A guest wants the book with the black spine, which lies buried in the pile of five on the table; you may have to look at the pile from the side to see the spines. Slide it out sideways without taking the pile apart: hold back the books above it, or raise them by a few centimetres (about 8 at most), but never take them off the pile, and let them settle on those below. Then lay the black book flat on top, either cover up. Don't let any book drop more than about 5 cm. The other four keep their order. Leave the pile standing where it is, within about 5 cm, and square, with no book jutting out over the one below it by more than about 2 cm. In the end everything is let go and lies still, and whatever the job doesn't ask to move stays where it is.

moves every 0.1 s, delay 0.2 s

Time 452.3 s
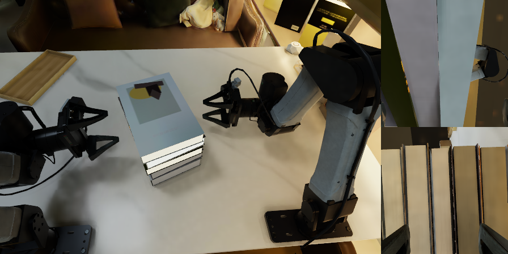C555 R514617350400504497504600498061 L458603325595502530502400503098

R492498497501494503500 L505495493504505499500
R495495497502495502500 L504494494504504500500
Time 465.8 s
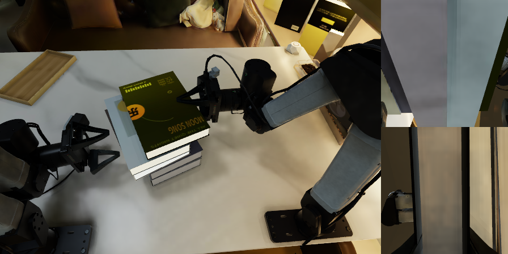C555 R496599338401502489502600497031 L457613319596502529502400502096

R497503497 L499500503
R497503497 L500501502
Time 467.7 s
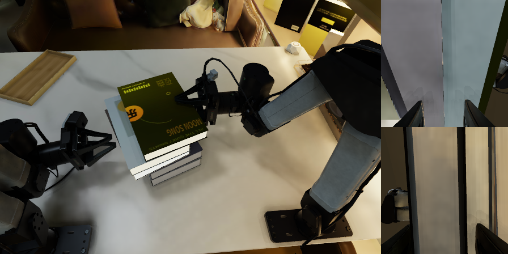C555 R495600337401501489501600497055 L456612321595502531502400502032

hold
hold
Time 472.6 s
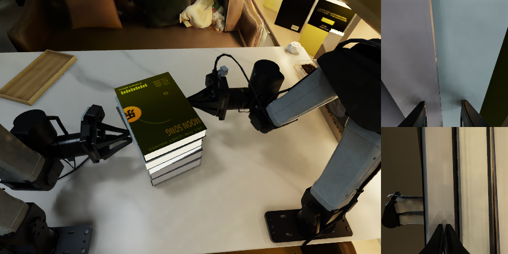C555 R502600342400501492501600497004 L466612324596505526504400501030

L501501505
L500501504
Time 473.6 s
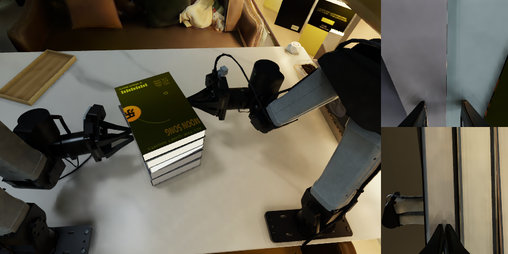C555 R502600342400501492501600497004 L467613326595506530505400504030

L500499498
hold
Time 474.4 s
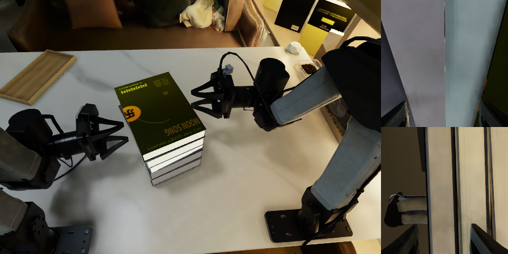C555 R506600344400501493501600497048 L462612327594505533504400503060

R517494509 L491498483498504498500
R516487509 L492496483495504497500
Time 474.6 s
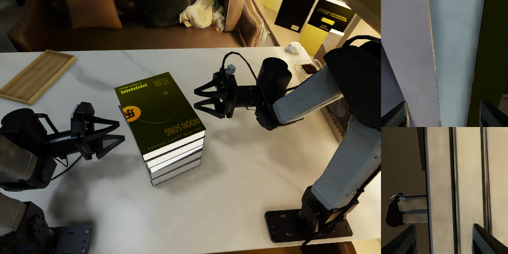C555 R508600344400501493501600496049 L460610327594504533504400499060

R516481509 L491489484494503497500
R513483508 L493490486495503497500
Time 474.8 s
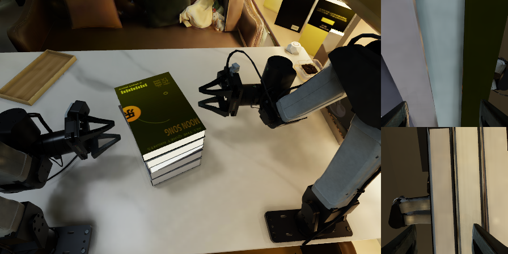C555 R510600346400501493501600496049 L458609326594503533504400497060

R508489505 L497497487493503497500
R504497503 L501507489489504497500
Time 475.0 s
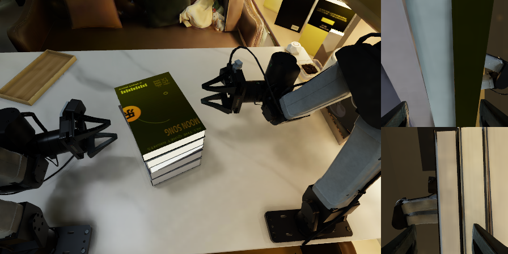C555 R512597347400501493501600497049 L456605325594502533504400494060

R503500503 L501509491489503497500
R503499504 L500509491490502497500
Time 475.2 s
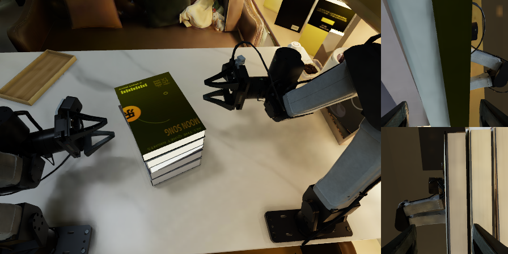C555 R513595347400500492501600498049 L456604324595501532504400493060

R503499504 L500508492491502497500
R503499504 L500507493492502498500
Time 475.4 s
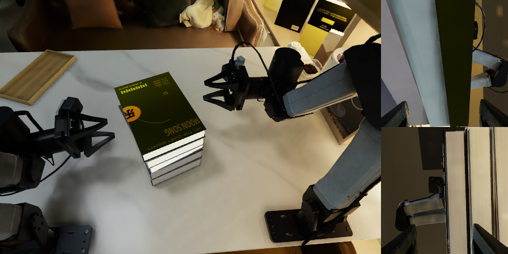C555 R513595347400501492501600497049 L456604324595501532503400494060

R503500503 L500503496497501499500
R501501502 L500499498
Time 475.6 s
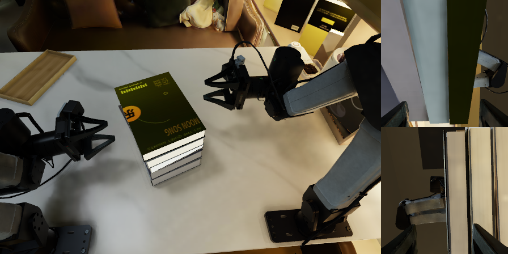C555 R513595347400501491501600497049 L456606323595501531501400501060

R500502501
R500502501
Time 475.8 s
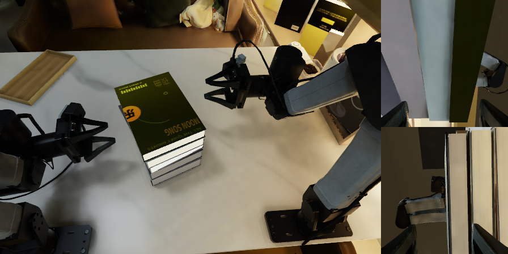C555 R514594348400501491501600498049 L456606322595501530501400503060

R500502501
R500502501
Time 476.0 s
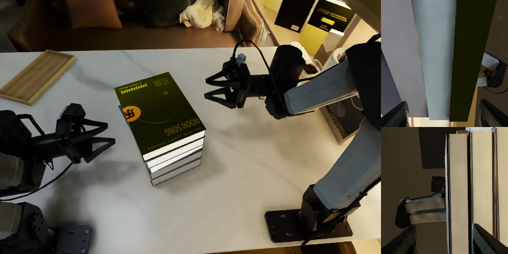C555 R514594348400501491501600498049 L456606322595501530500400503060

R500502501
R500502501
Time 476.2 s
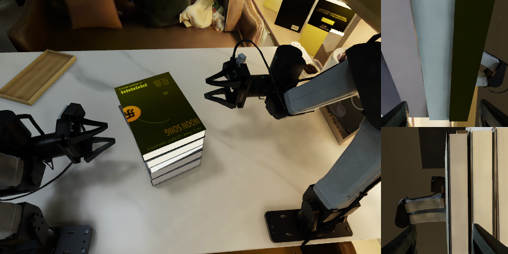C555 R514594348400501491501600499049 L456606322595501530501400502060

R500502501
R500502501
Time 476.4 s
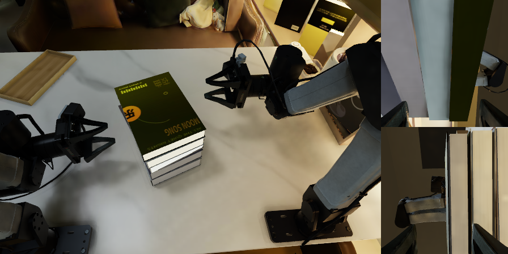C555 R514594348400501491501600499049 L456606322595501530501400502060

R500502501
hold
hold
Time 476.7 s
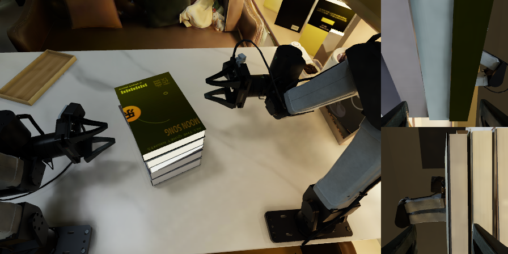C555 R514594348400501491501600499049 L456606322595501530501400502060

hold
hold
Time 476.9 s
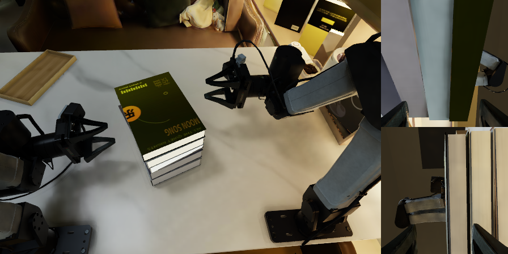C555 R514595348400501491501600498049 L456606322595501530501400502060

hold
hold
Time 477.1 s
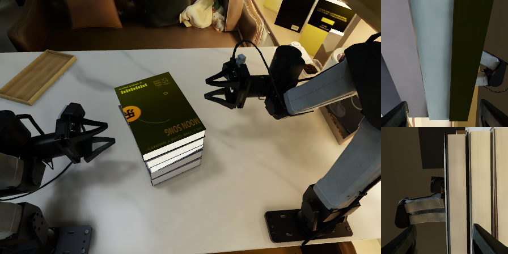C555 R514595348400501491501600498049 L456606322595501530501400502060

hold
hold
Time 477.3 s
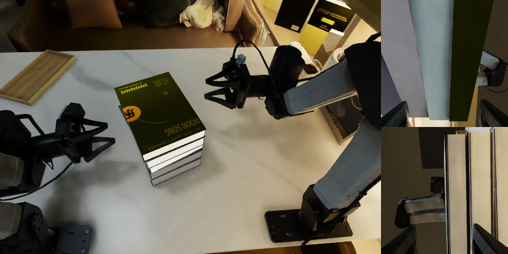C555 R514595348400501491501600498049 L456606322595501530501400502060

hold
hold
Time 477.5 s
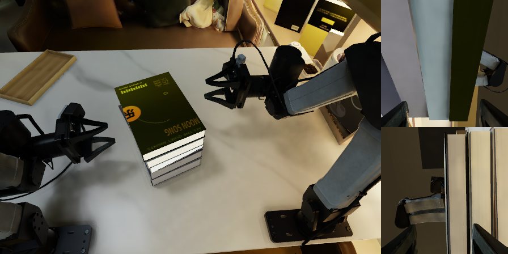C555 R514595348400501491501600498049 L456606322595501530501400502060

done
